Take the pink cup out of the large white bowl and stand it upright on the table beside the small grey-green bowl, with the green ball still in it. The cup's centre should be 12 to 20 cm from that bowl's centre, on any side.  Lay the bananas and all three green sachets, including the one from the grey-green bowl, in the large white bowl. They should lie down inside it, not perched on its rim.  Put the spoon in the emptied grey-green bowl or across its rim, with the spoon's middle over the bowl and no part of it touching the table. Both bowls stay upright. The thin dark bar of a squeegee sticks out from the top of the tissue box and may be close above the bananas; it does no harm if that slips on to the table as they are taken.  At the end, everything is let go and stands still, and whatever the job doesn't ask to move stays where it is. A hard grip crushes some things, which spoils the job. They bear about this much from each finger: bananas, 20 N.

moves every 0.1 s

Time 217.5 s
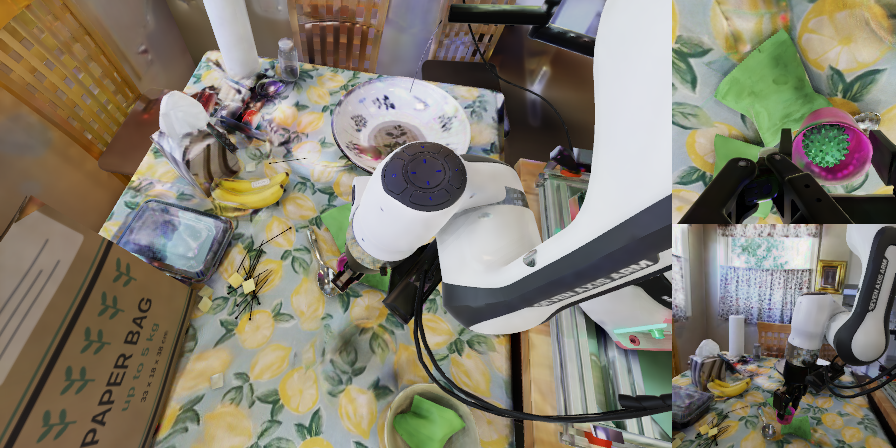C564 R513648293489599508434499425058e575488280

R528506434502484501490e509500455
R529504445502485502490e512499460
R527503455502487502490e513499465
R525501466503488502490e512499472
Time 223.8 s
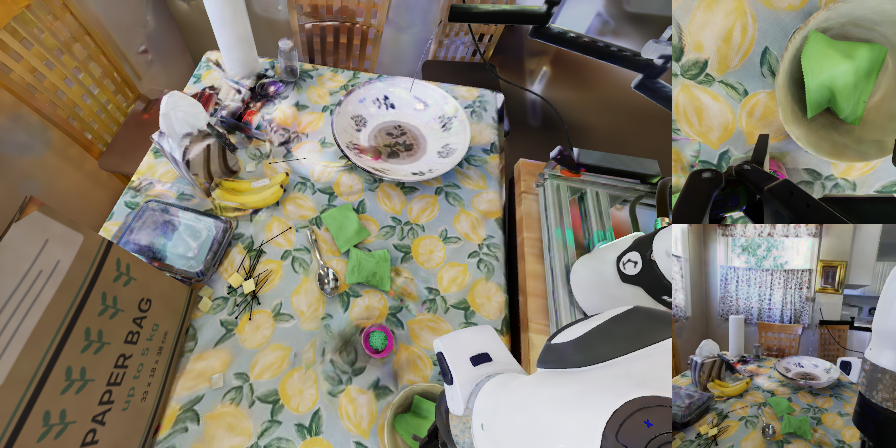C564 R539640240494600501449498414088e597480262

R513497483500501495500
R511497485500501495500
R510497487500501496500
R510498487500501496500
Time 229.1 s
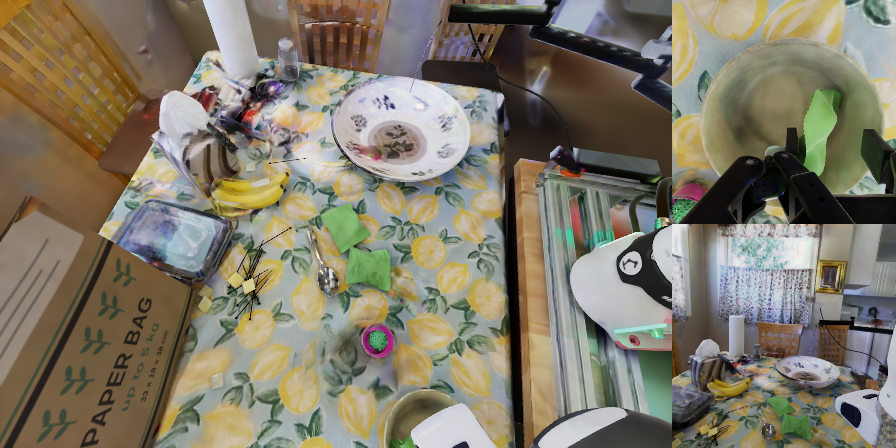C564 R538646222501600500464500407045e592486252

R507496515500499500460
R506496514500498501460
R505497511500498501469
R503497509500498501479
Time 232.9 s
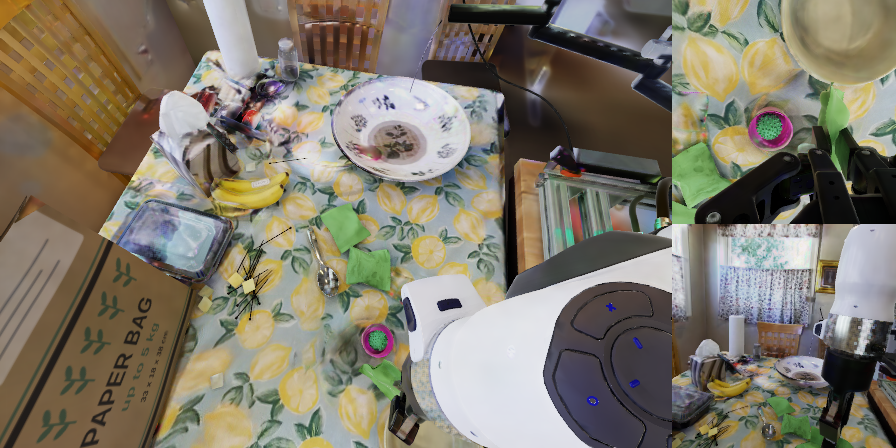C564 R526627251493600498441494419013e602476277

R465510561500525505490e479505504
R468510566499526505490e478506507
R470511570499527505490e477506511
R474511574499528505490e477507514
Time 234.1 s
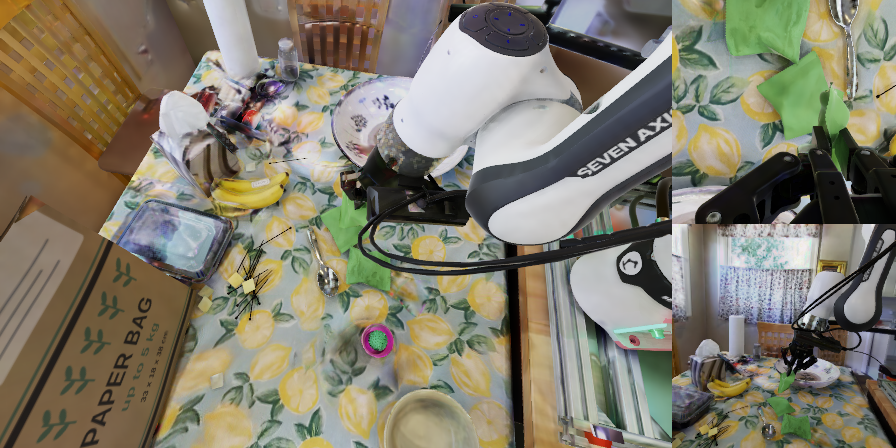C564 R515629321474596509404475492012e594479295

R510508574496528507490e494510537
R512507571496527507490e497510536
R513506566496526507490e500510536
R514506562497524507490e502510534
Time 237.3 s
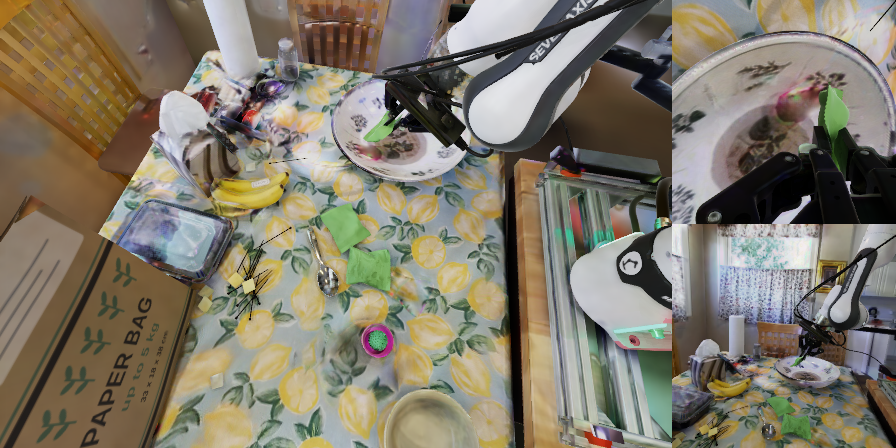C564 R533630370465591524425458551012e601484318

R501524517
R500526518
R497538517
R495548515
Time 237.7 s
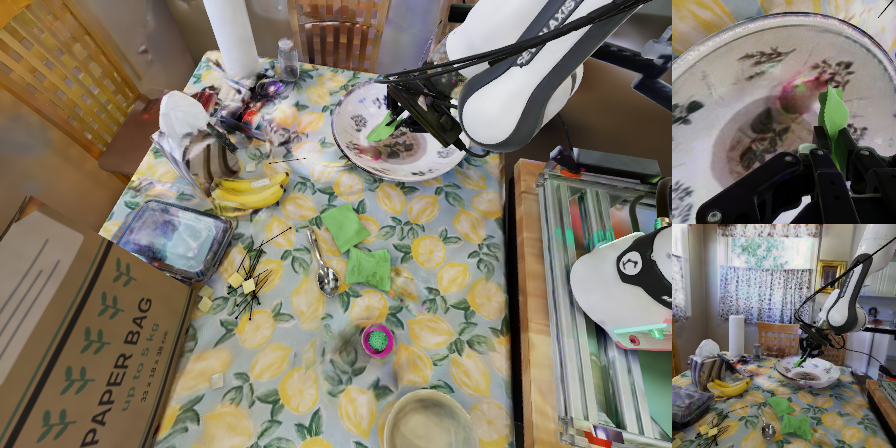C564 R534634373466591525425458552011e599487322

R494543511
R494540508
R494534507
R495525506
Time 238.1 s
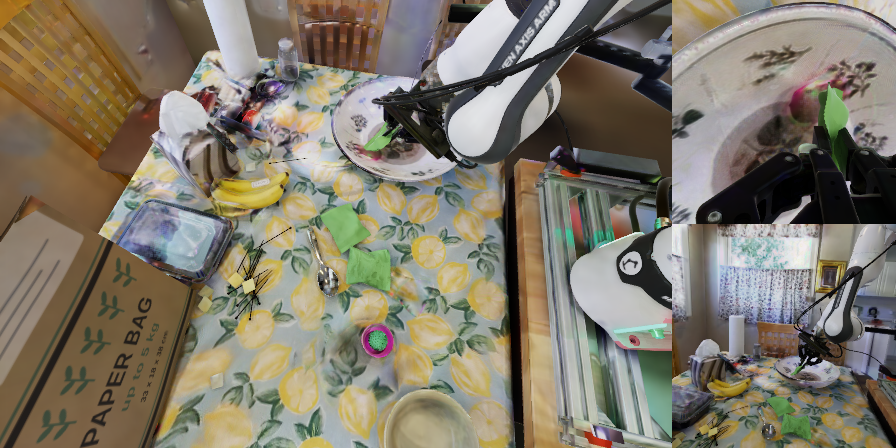C564 R534643375465591524425458552011e595493329

R495517506
R496512505500499500540
R497509505500499500540
R498508504500499500540
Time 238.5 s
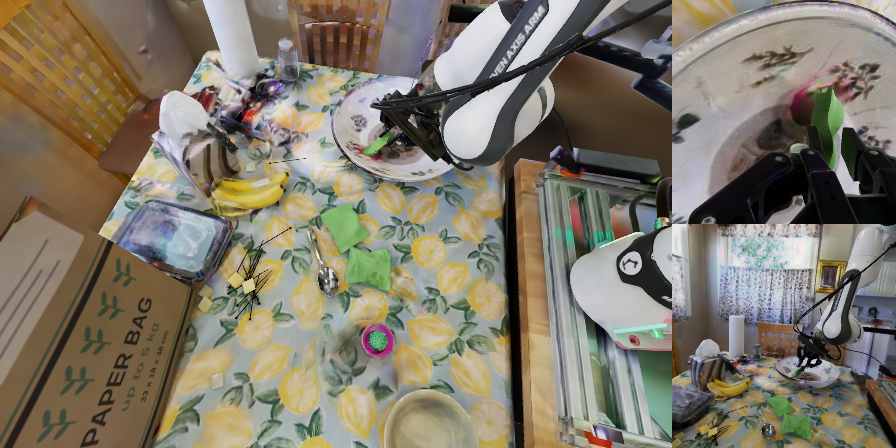C564 R533645375465591524425458552026e593495331

R498508504500499500533
R499508503500499500523
R499507502500500500514
R499504501500500500505
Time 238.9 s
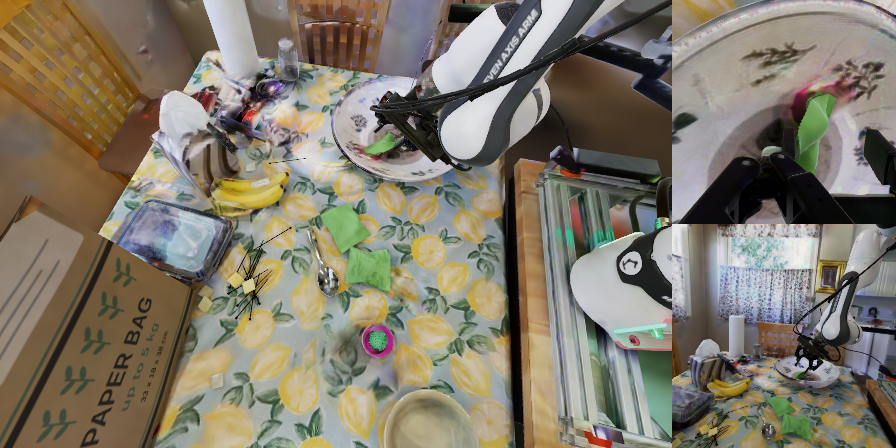C564 R533647376465591524425458551054e593497333

R499502500
hold
R499498500
R500498499
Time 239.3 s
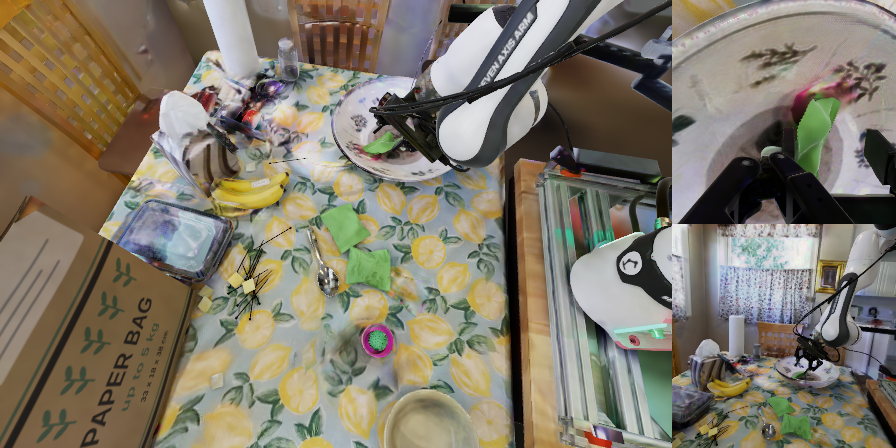C564 R533648376465591524425458551055e592497333

R501498499
R501498499
R501498500
R506490496
R511483493
R514472491500500500533
R516462489499500500533
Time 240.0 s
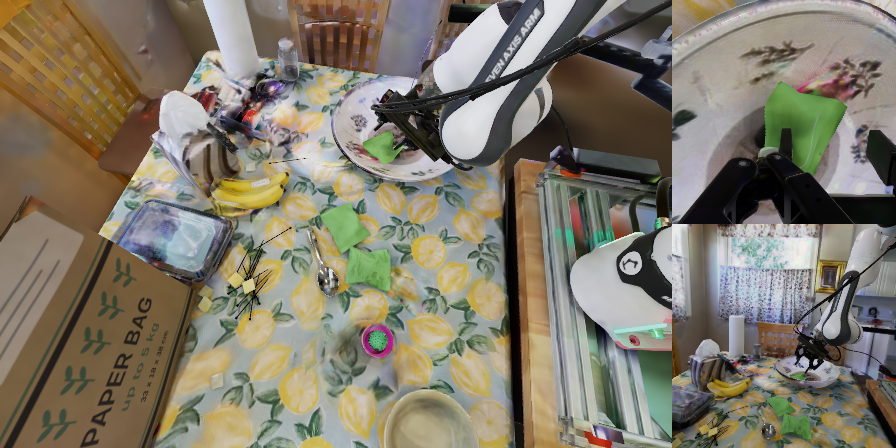C564 R533644376465590525425457550063e594495331

R511451484499500500530
R507445478498501499521
R504450474497501498511
R503457472497501498500
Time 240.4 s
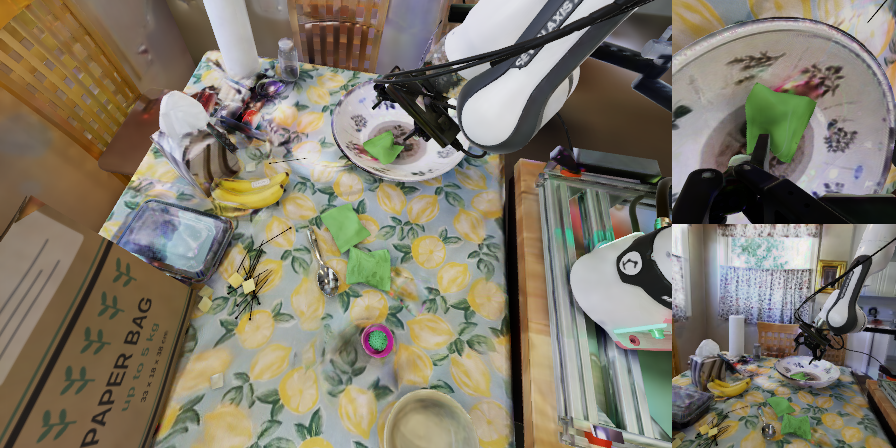C564 R531631373463589525426455550088e600486322

R507473478498501497500
R511486485498501497500
R512495490498501497500
R510499493497501497500
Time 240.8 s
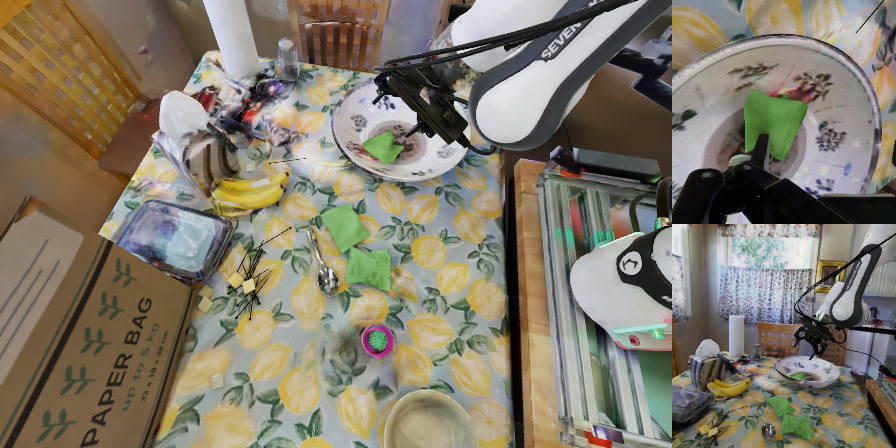C564 R531626369463589526426455549088e603482315

R509501494497501497500
R508500495497501497500
R507499496
R504498497
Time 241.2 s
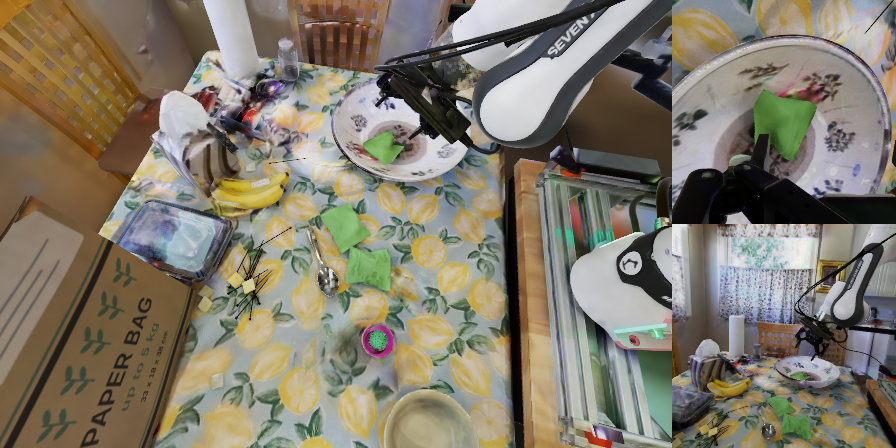C564 R533626368465591524425458551088e604482314

R503498498
R501499498
hold
hold
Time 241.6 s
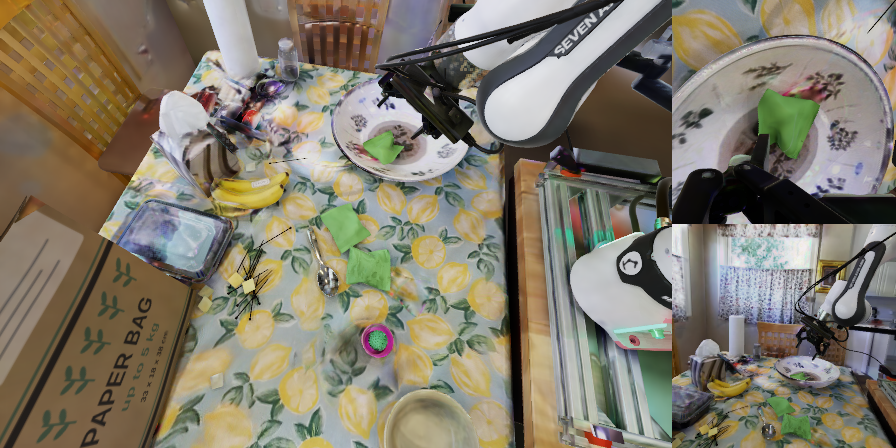C564 R534626368466591523425458551088e604481313

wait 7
R496502499500499500500e498502503
R491507493500494498500e493504504
R482514485499488496500e486506506
R473523475499480492500e478510508
R466531468499473489500e468515510
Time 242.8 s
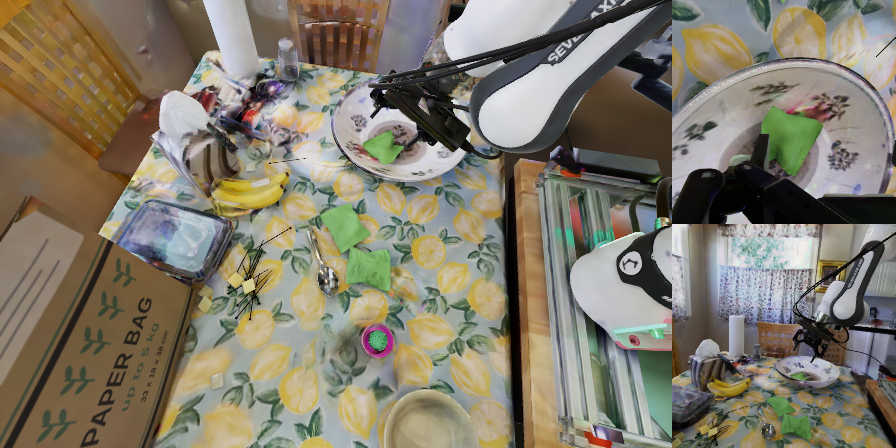C564 R530628362468593519418463543088e601482313

R461539461499467487500e459519510
R460545455499463485500e452523508
R463550452499460484500e446527503
R466552451500458483500e442529496
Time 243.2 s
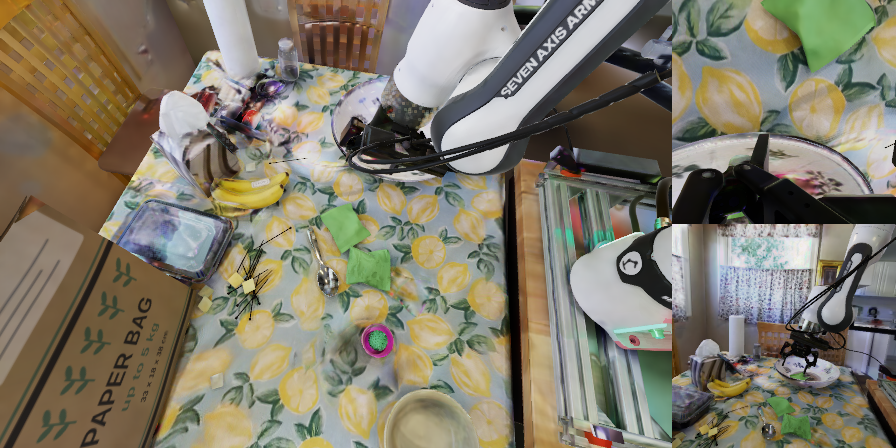C564 R519639346478597506403477510088e590486313

R471552452500458484500e441530489
R475549455501460484500e443530482
R480545461501463485500e448529478
R484539468502467487500e455527476
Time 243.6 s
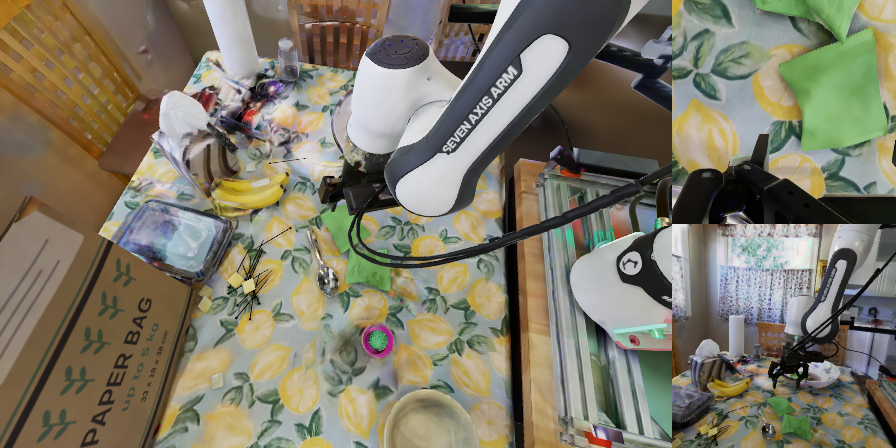C564 R512651330492600500404493471088e576492308

R488531478501473490500e464523478
R492523488501481493500e474518484
R495516498501488496500e483513490
R497510504501493498500
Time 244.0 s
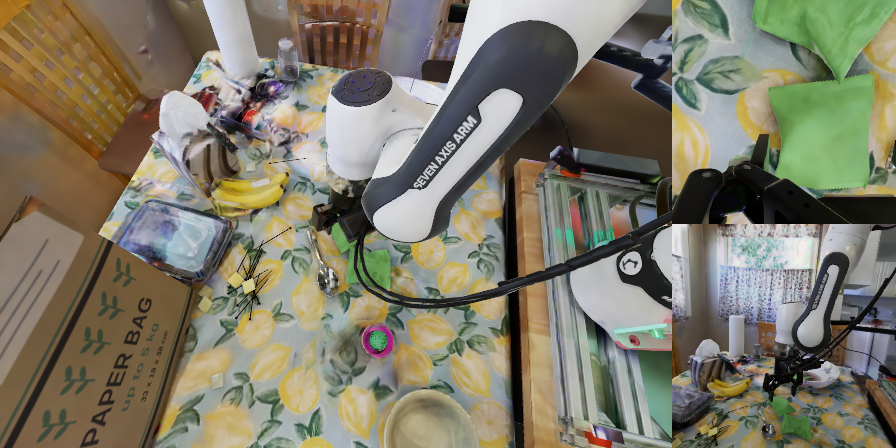C564 R510656324499600500411499454088e570496304

R498508506500496498500
R498506505
R498506504
R498506503
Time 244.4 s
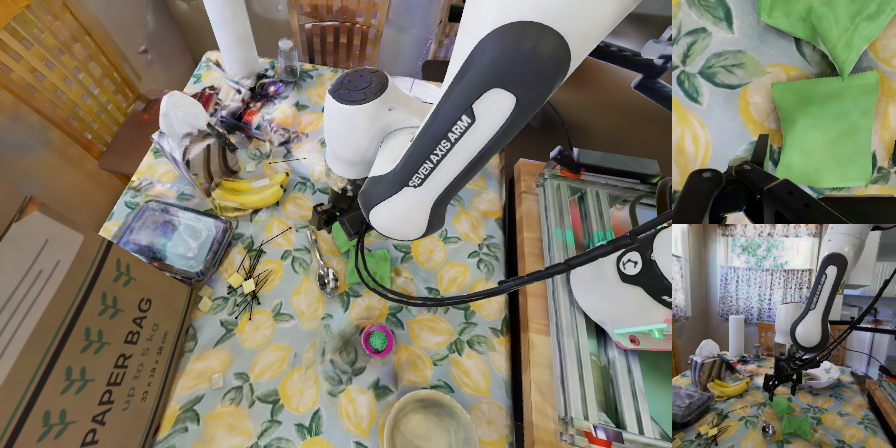C564 R510657325500600500412500453088e569497304

R498506502
R499505501
R499503500
hold
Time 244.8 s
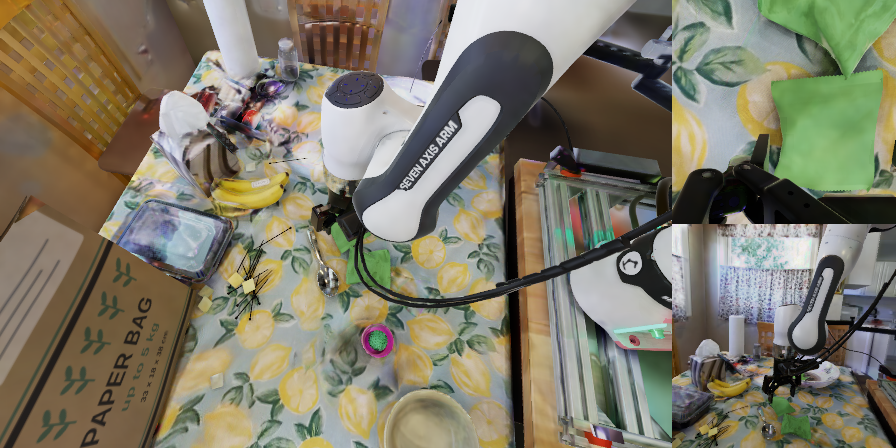C564 R509658326501600499412500452088e567498304

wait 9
R500503501
R499507502
R499511502
R499516502
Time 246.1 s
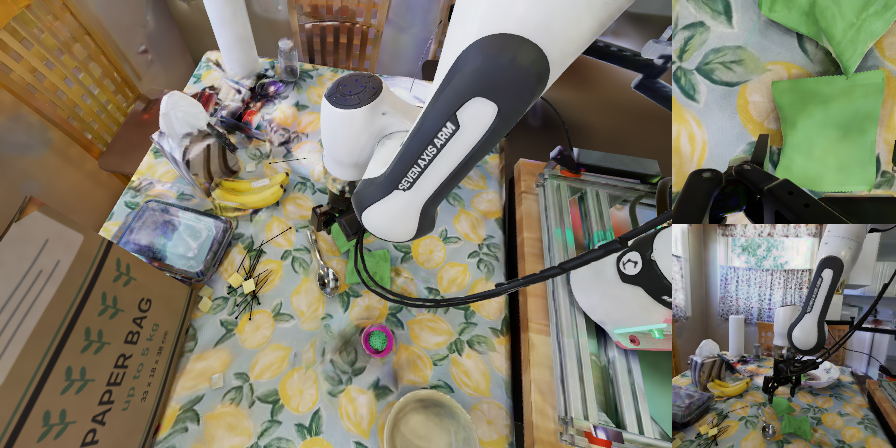C564 R510659326501600499412501452088e567499304

R498519502
R497521503
R495521503
R494521503
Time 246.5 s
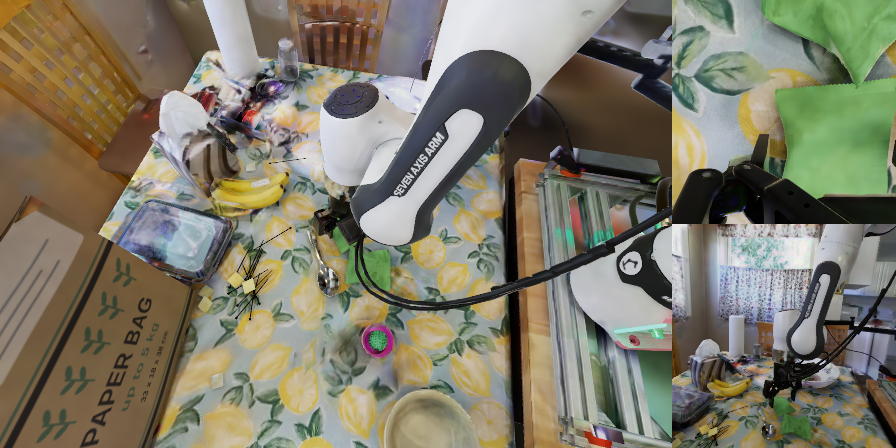C564 R511663326503600499412502452088e565501305

R494521503501501503500
R493521503501501503500
R494516503501501503500
R493511503501500503500
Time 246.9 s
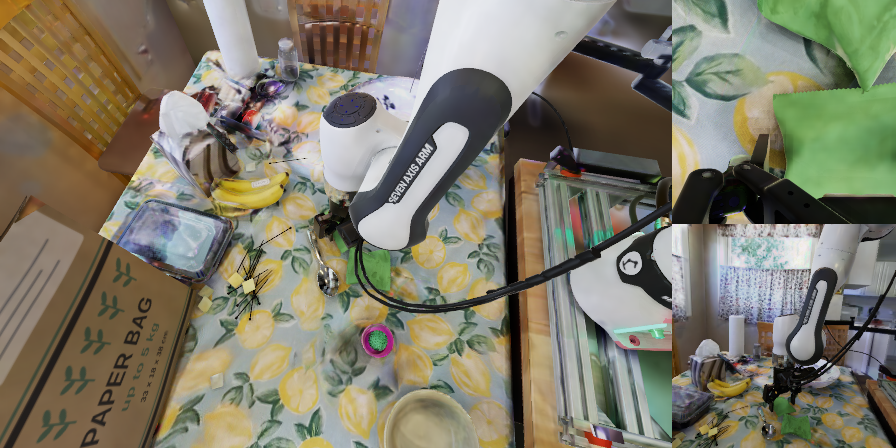C564 R511667326503600499412502452088e563504305

R493507503501500503500
R493504503501500503500
R494503503501500503494
R495503502501500503494
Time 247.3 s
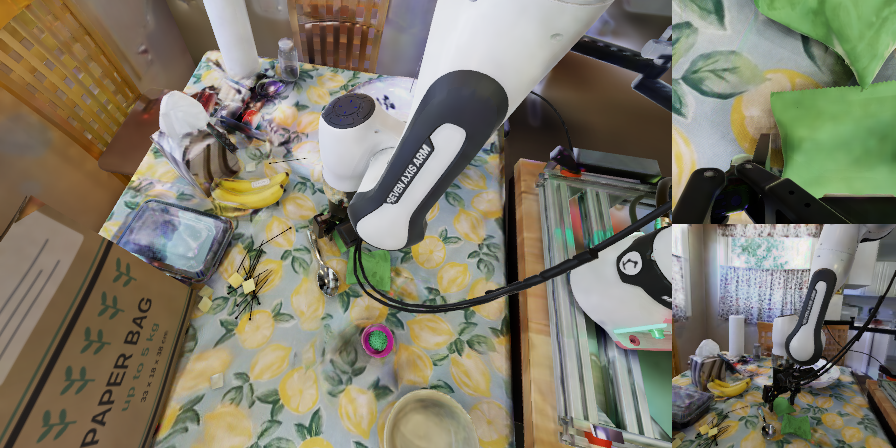C564 R510667326503600499412502452084e562504305

R496503502501500503460
R496502502501500503460
R492498509501500503460
R490494515501500503460
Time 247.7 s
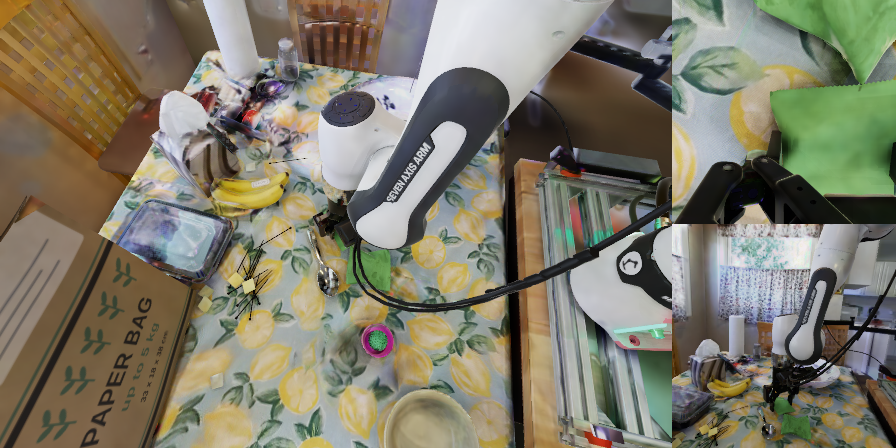C564 R509666327502600499412502452071e563503305

R490482517501500503460
R492471516501500502460
R496452511500500501460
R499437506500500500460
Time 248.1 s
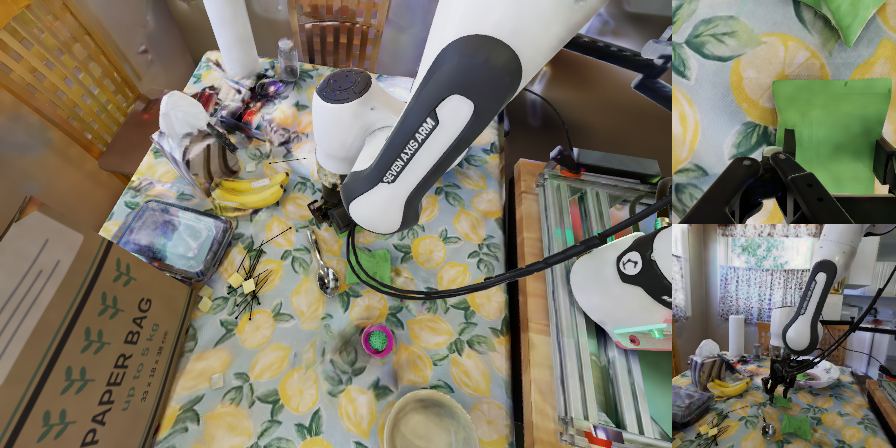C564 R506658331501600500412501453049e567499305

R504429509499500500460
R510426512500499500460
R515438516500499501463
R500500500500500500473
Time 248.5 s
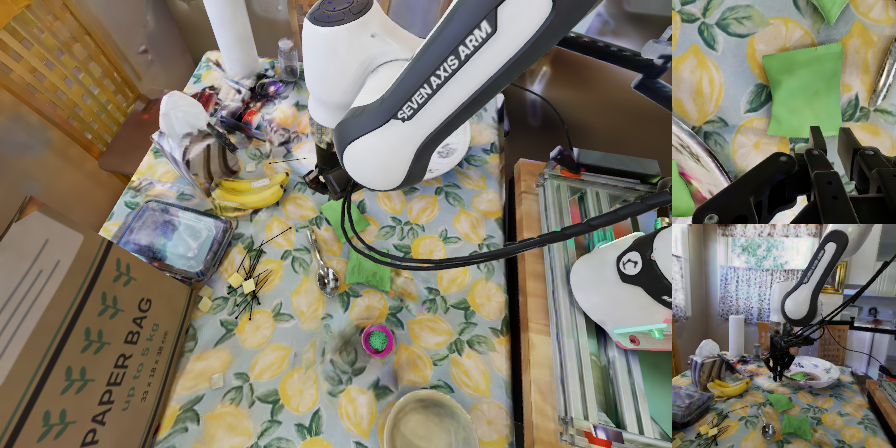C564 R505639334500600500412500453012e577489302

R500500500500500500483
R499511497500500499493
R497507499
R495504500
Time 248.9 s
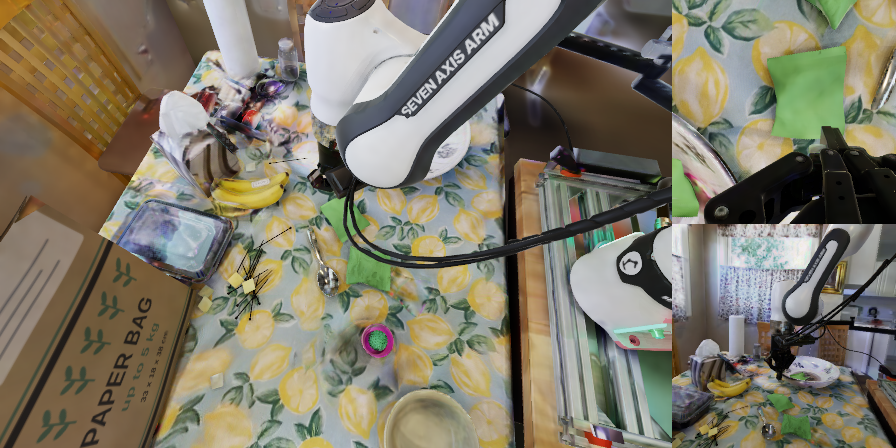C564 R506639334501600500412501452000e578489301

R495503500
R495503500
R496504500
R497504500
R498503501
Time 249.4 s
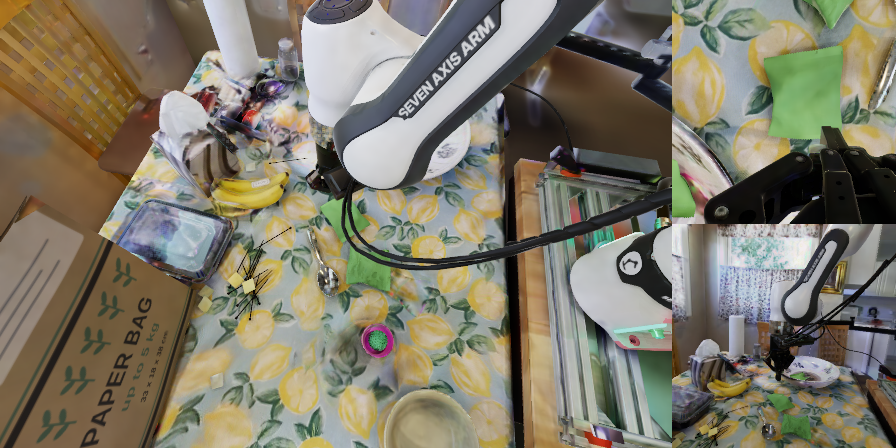C564 R505640333501600499412501452000e577489302

R498502502
R499501502
R499500502
hold
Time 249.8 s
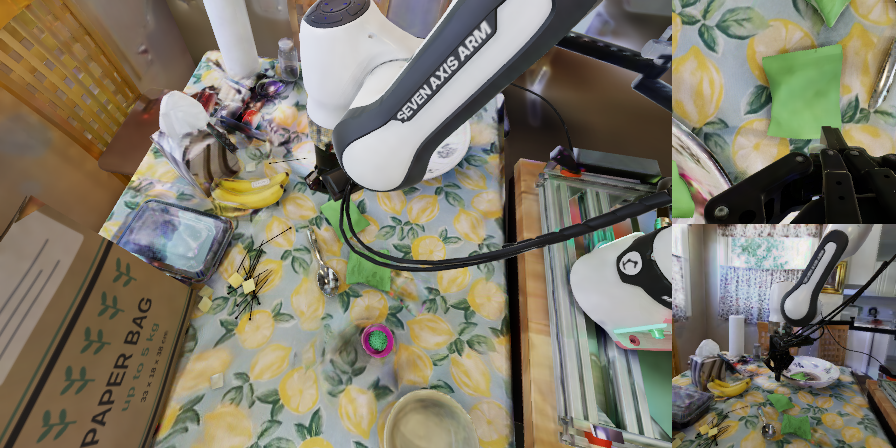C564 R505640334501600500412501453000e577490302

hold
hold
hold
hold
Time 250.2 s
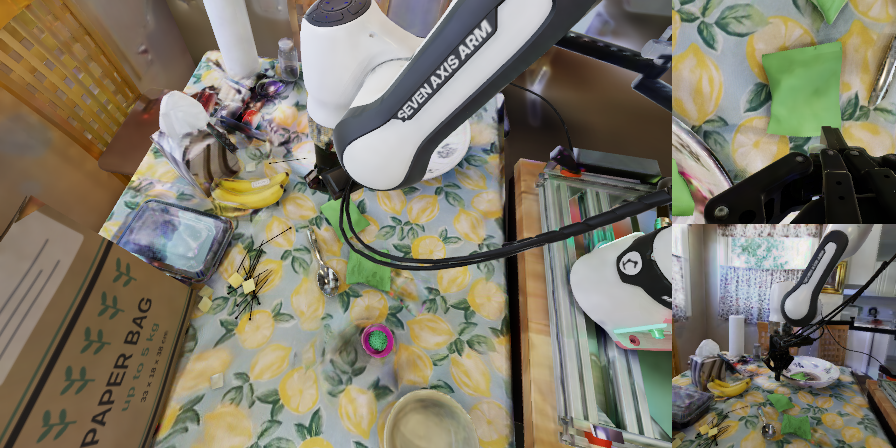C564 R504640334501600500412501453000e577490302

hold
hold
R503510499500499500540
R505519499500499501540
R506528498500498501540
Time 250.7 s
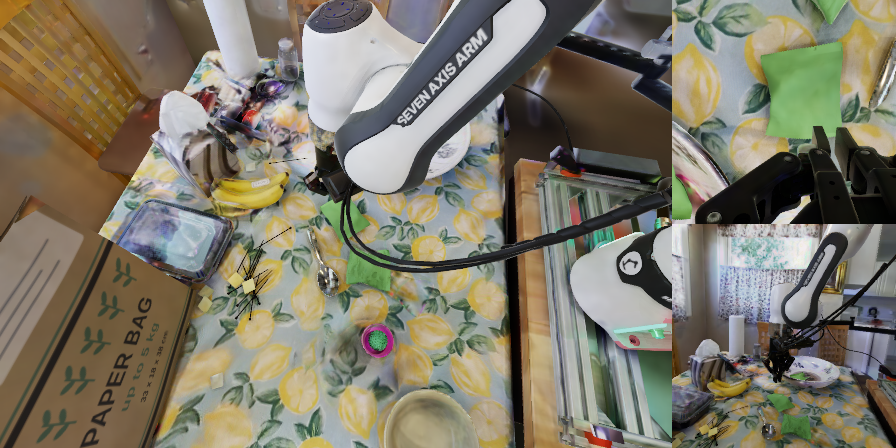C564 R505643334500600500412500453017e576491303

R508532498500498500540
R506524499500498500540
R505521500500498500540
R503518500500498500540
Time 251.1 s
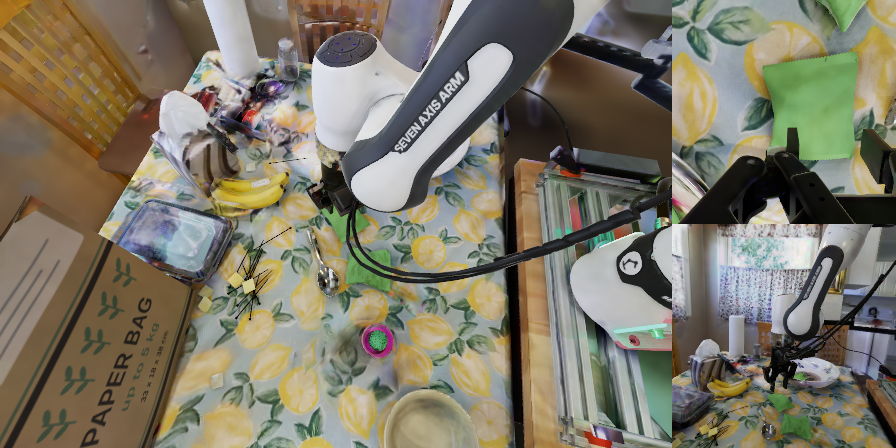C564 R506650333500600500412500453050e572494304

R503516500500497500538
R502513501500497500529
R501511501500497500519
R501510502500498501510
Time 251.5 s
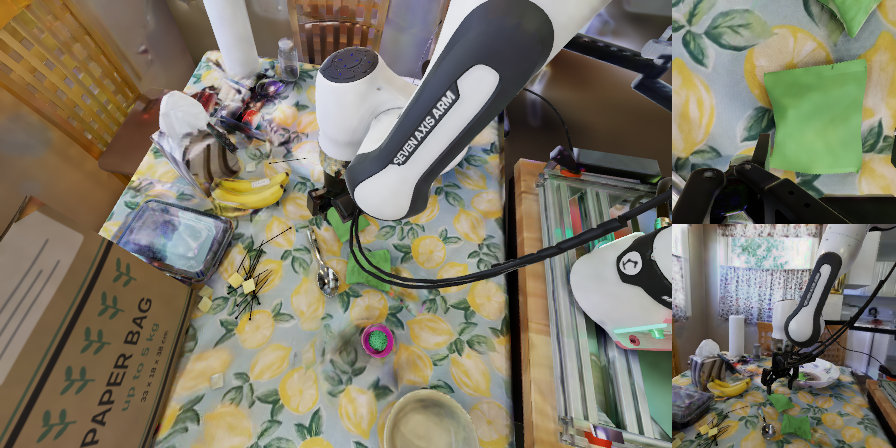C564 R507655332500600500412500452088e569497305

R500510502
R501510502
R501510502
R501509502
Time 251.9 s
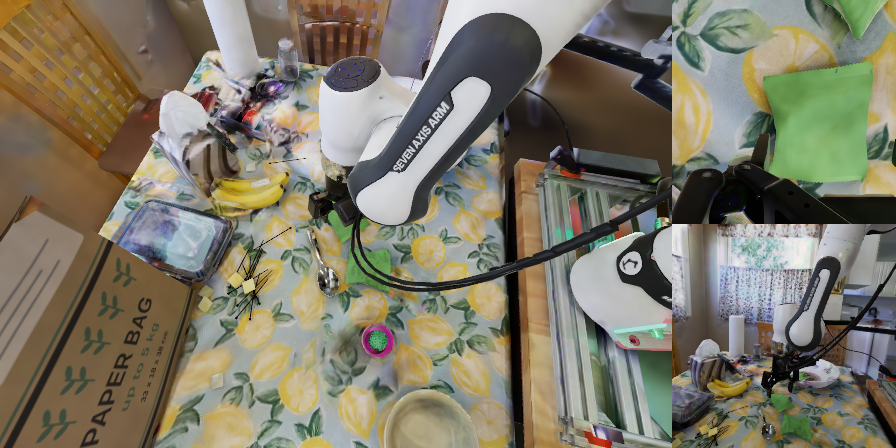C564 R508658332499600501412500452088e568499306

R500506502
R500504502
R499501503
R499500503
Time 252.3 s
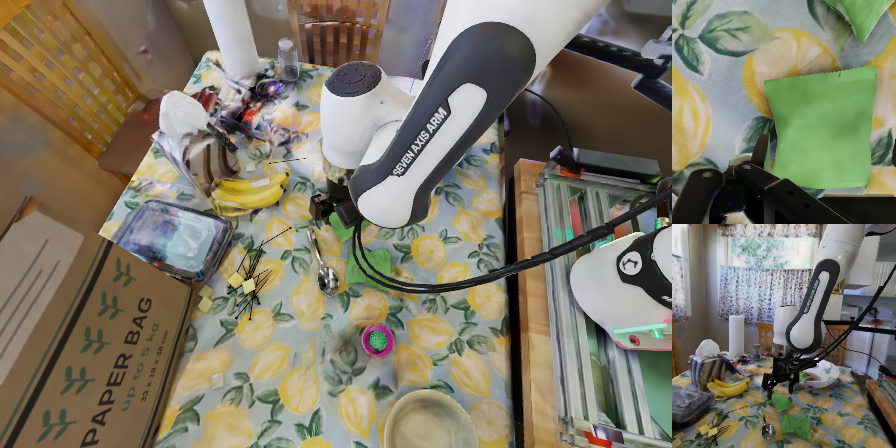C564 R508659332499600501412500452088e567499307

R498500503
R498500503
R499500502
hold
hold
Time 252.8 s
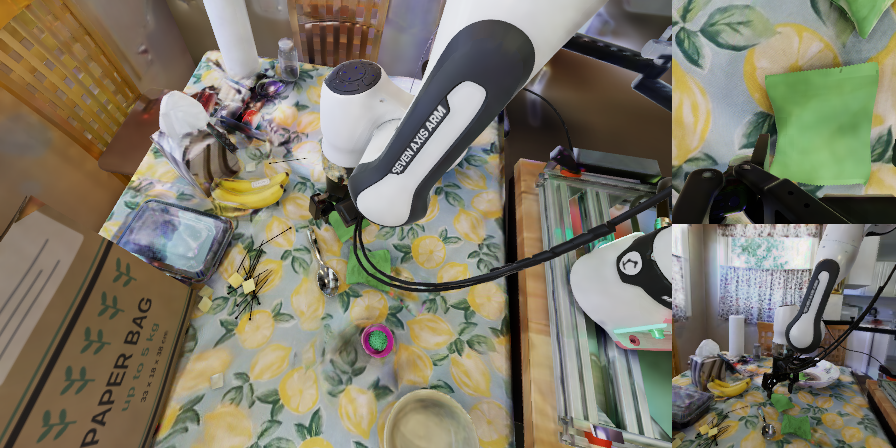C564 R508659333499600501413499451088e567499307

hold
hold
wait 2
R502502500499499499500
R505505500
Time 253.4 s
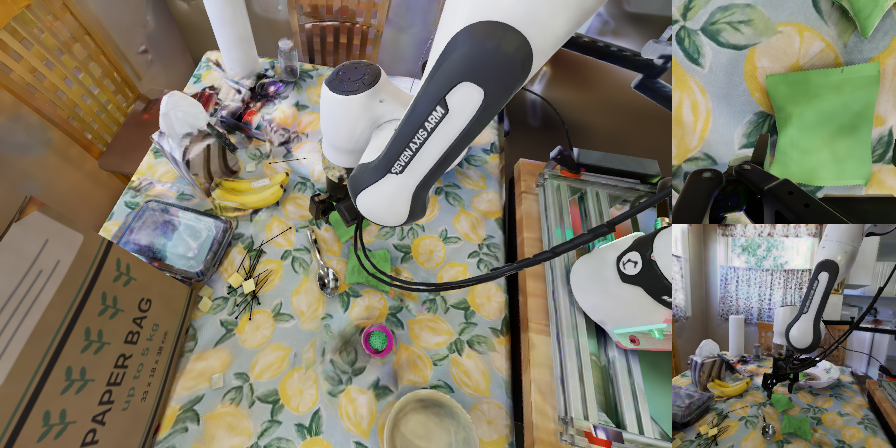C564 R508659333499600501413499450088e567500307

R505509500
R504512500
R501514499
R499515499
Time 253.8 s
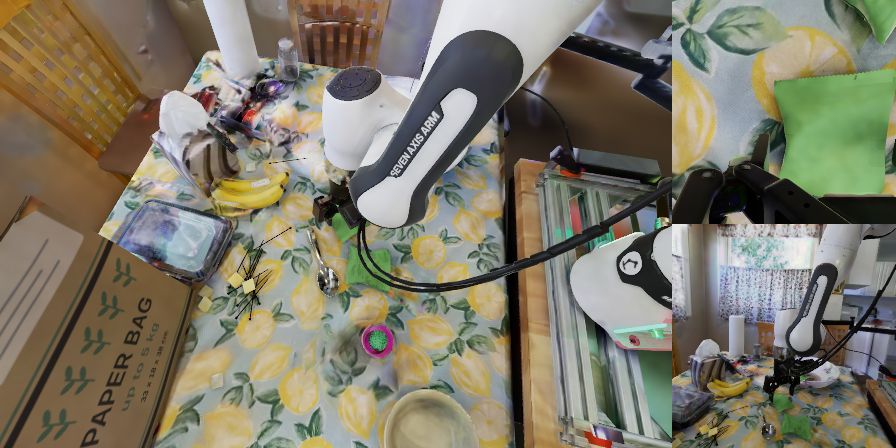C564 R510662333501600500414500449088e566501308

R498515499
R498515499
R497515500
R497515500
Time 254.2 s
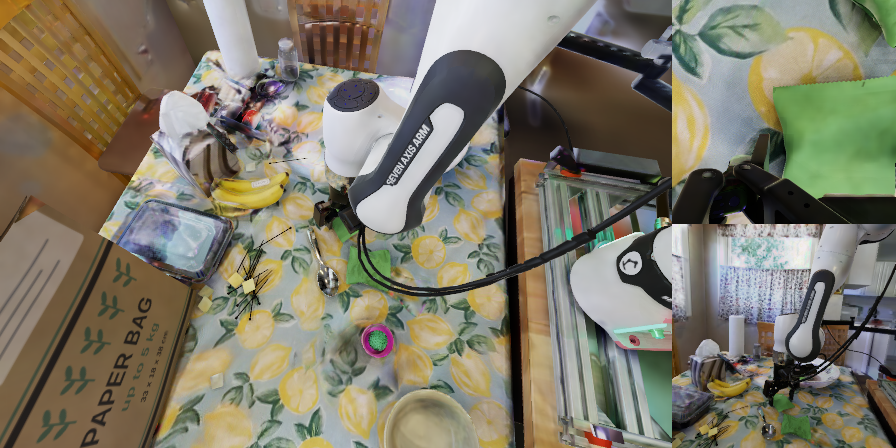C564 R510666333501600500414501449088e563505309

R497510500
R498505500
R498500500
R498498500
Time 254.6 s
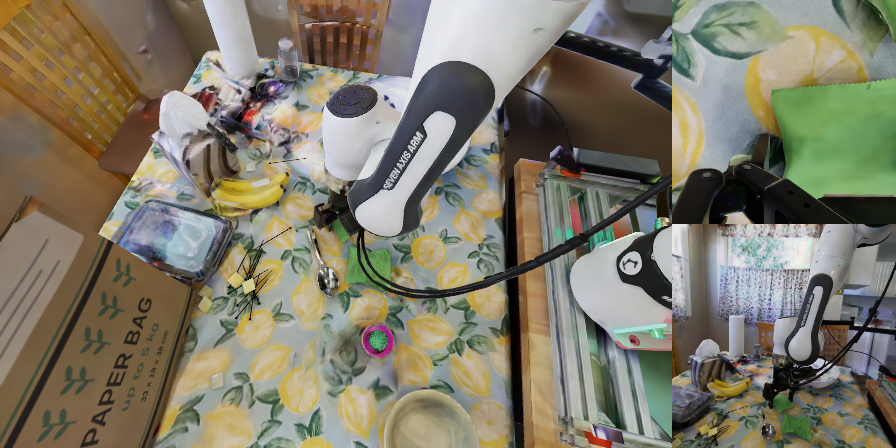C564 R510669333501600500414501449088e562506309

R498497499500500500494
R499497499500500500494
R499496499500500500460
R501497499500500500460
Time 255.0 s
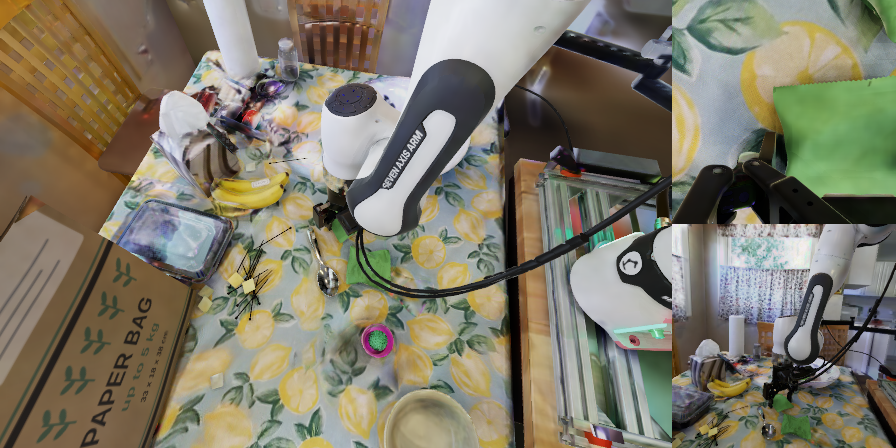C564 R509668333500600500414500449080e562506309

R502498499500500500460
R503498499500500499460
R503487499500500499460
R502475499
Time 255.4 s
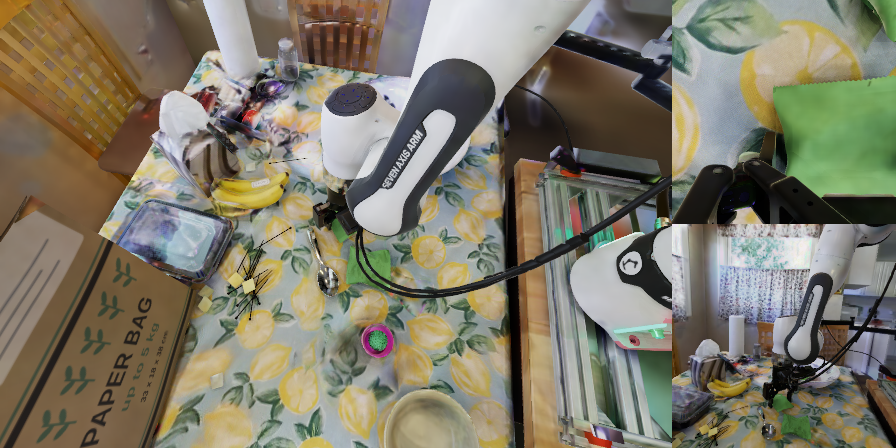C564 R508668333500600500414500449080e563505309

R503454499
R504434498
R509421502
R515414506
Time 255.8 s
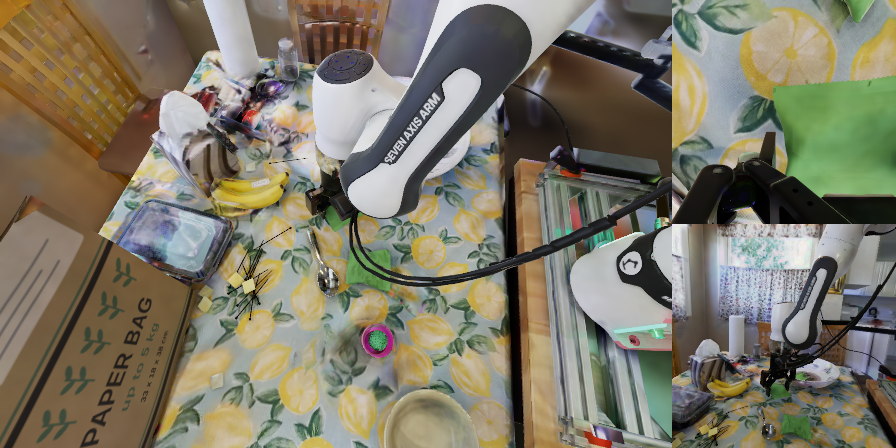C564 R505654335499600500414499449080e569498307

R520425511
R523440515
R522463510
R519480504
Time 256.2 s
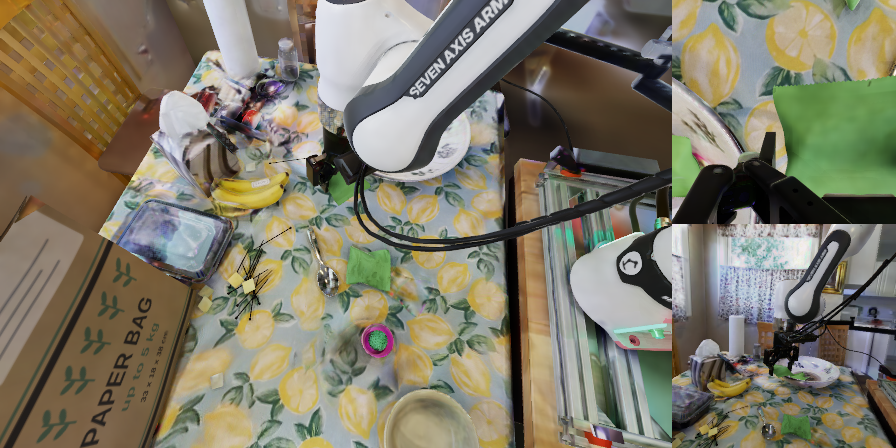C564 R508637340499600501414499449080e580488304

R515491498
R513496496
R511496496
R510495497
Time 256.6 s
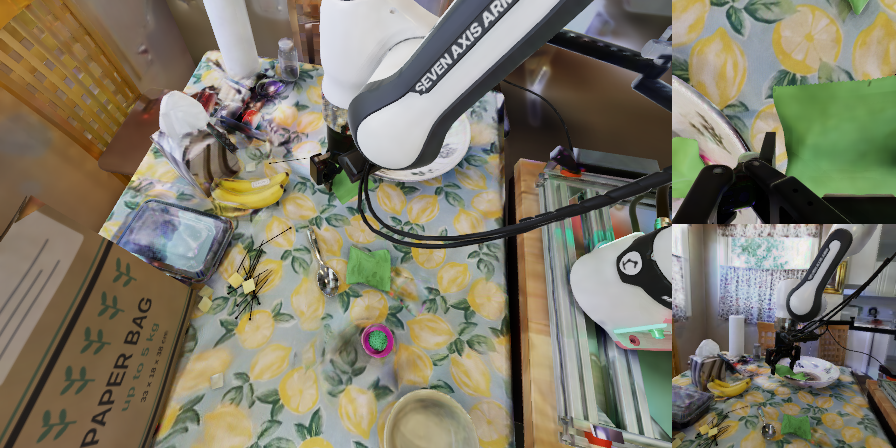C564 R509637339500600500414500449080e581487303

R508494498
R506494499
R504495499
R502497499
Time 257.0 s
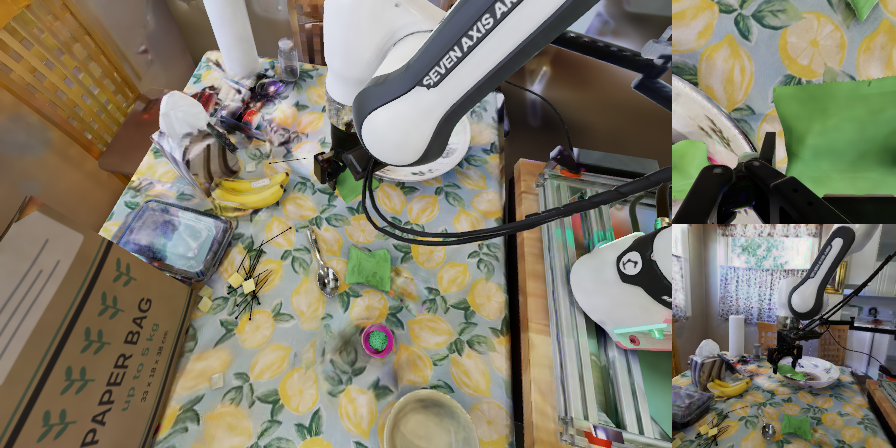C564 R511636339501600500414501449080e583486303

hold
hold
R498502500
R498502500
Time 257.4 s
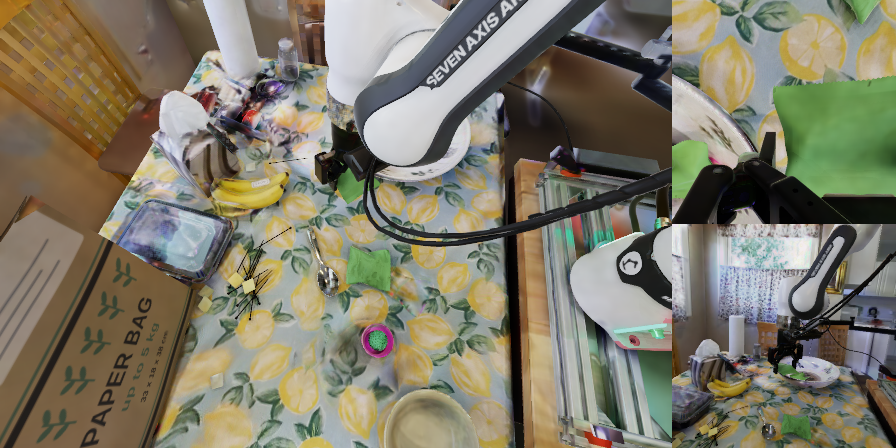C564 R511635339501600500414501449080e583486302

R498502501
R498502501
R498502501
R498502501
R498502500
R498502500
R501504512501496499490
R504506524502491498490
R507509537503486497490
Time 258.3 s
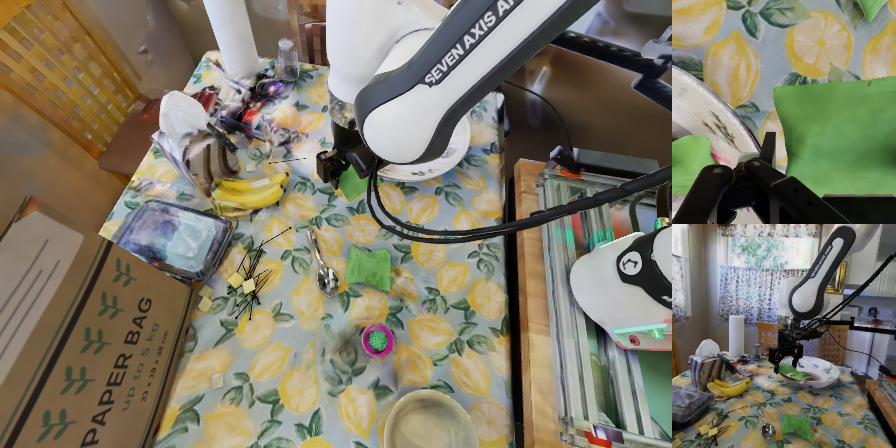C564 R512636341501600501416501445080e583486303

R509511547504482496490
R508511544504484496490
R508511546504483495490
R508511547504481494490
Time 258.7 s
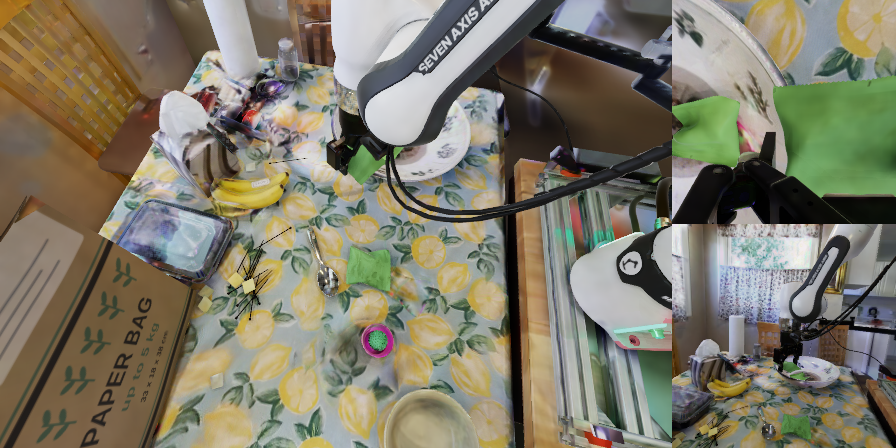C564 R516638352504600504425506435080e581488306

R507510542504483494490
R507510545504482494490
R508511547503481494490
R507510542503483494490
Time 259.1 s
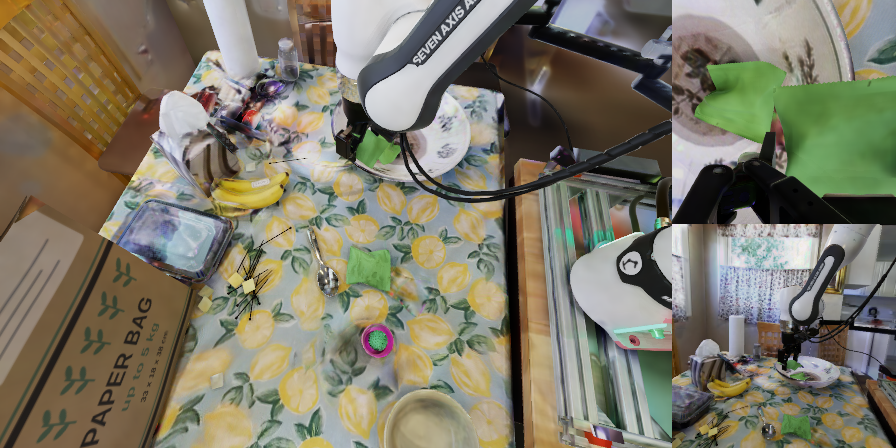C564 R519640365509599508439512422080e579492311

R507511545503483494490
R508512547503482493490
R506512543503483494490
R507514545503483493490
